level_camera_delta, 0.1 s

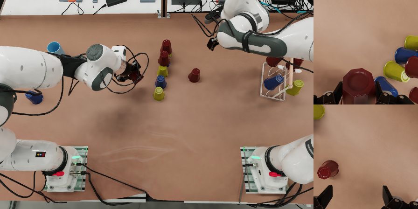R 304 814 605, 6 99 12, 86 -11 50, 87. L -139 914 494, 28 93 24, 77 -37 51, 60. Camera 1048, -2 94 33, 100 2 0

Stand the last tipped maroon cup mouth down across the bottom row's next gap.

R594494488490484496496 L512486507516505510460
